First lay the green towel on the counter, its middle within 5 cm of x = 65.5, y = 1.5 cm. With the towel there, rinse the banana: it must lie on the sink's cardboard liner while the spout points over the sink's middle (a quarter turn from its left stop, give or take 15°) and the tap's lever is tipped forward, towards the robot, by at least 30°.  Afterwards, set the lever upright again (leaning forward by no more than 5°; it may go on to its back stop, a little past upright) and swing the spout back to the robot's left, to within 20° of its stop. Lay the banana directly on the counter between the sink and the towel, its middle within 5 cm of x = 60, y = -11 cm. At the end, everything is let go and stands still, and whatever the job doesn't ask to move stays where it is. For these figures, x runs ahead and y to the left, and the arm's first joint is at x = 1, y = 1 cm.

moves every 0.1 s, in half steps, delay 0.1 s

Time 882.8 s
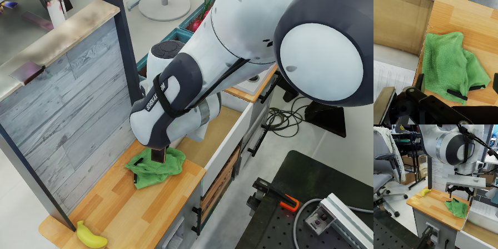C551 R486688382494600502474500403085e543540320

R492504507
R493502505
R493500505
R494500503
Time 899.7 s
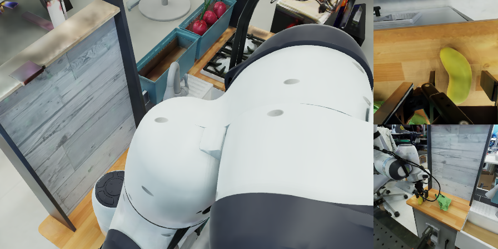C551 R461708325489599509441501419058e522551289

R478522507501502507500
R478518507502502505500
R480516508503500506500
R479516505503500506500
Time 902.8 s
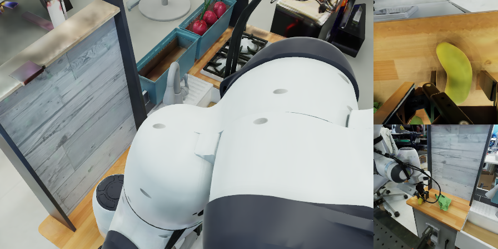C551 R459711326486599510441500420052e521555290

R500500500500500500460
R500500500500500500462
R500502500500500500469
R500502500500500500470
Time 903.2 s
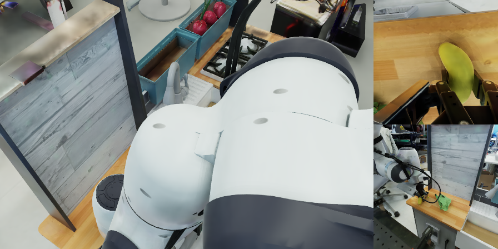C551 R458711326486599510441500420030e521555290

R500502500500500500470
R500502500500500500470
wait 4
R503468504
R505434507
R519396528499500497490
R534368547
R553384566
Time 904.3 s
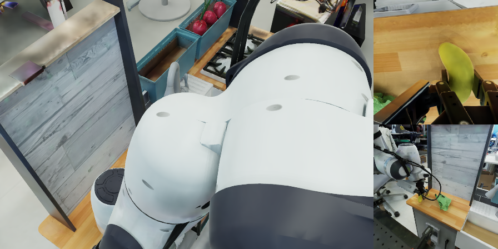C551 R458704328486598510440500420030e523550291

R565410574
R572440578498500495490
R557468555
R551482554
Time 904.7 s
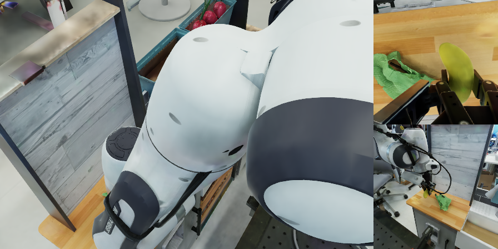C551 R466692339487599510439500420030e529539295

R547490556
R549492566
R537492555
R538490561498498499490
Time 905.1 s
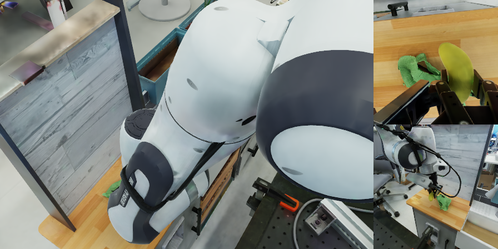C551 R474691348489599509439501421031e533537301

R539490563
R544490571
R536490557
R537490560
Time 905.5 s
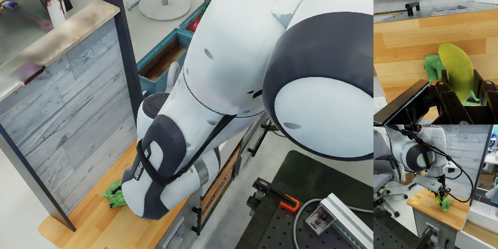C551 R481691357489599509439501421031e536537307

R537490562
R543490570498498499490
R533490558
R532492564
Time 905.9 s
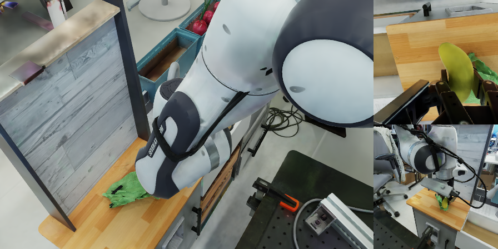C551 R488691366489599509439501421031e540537313

R531494570
R535496579498498499490
R524496567
R526502572
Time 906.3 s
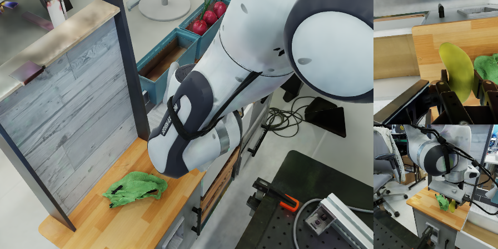C551 R495691375490599508439500421030e545536318

R524508576
R527516586498498499490
R520518574
R519528580
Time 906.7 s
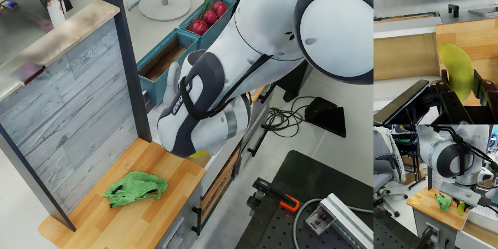C551 R501690384490599507439500421030e549537323

R517536583
R518544591
R512540576
R510548580
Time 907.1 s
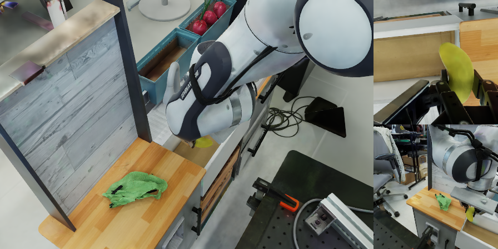C551 R506693393491599507439500421030e551541328

R507556582501498498490
R505564590
R501556577
R501570572
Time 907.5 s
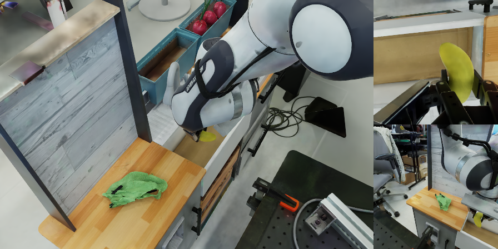C551 R509698402491599506439499421030e553548333

R501580568
R500580561
R496592555
R494602546
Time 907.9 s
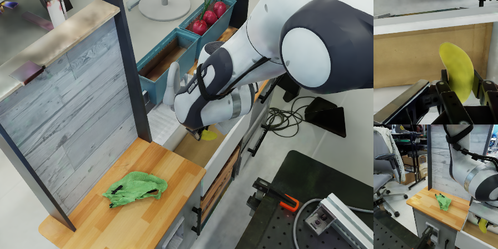C551 R511707409491599506439499421030e553558337

R490584536
R489584530
R486578527
R487572525
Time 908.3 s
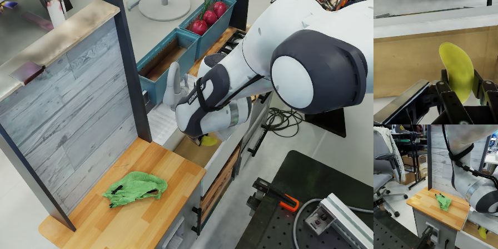C551 R511718411492599506439499421030e553569339

R490562524
R491556522
R492548520
R493540519
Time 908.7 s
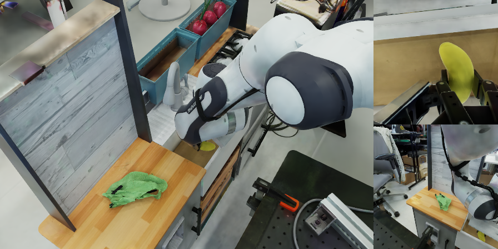C551 R510725412492599506439500421030e553577339

R493536519
R493534517
R496534516
R496534516
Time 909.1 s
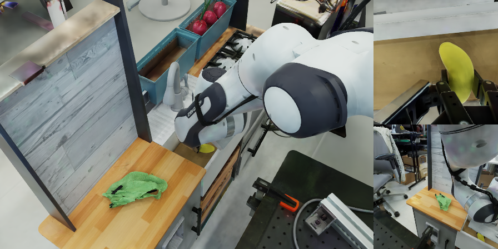C551 R510729412491599506439500421030e553581339

R497530514
R495524513
R495518513
R496514512
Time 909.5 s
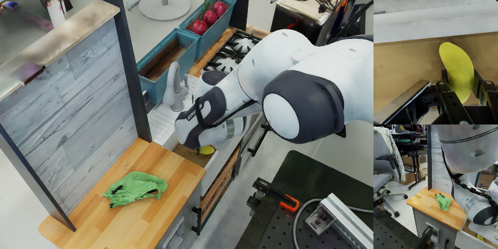C551 R510732413491599506439500420030e553584339

R496512512
R499512511
R500510509
R499508506
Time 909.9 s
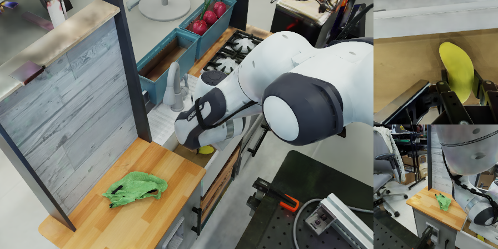C551 R509732414491599506440500420030e554585339

R498506504
hold
hold
R502502496
